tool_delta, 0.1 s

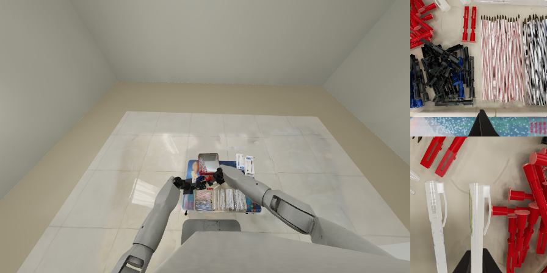R 109 1004 287, -9 99 -5, -52 0 85, 9. L -75 935 211, 54 84 1, 1 0 -100, 0. Base. Camera 1029, 0 80 60, 100 0 0

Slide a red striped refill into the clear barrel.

R505499486501500500491 L500500500
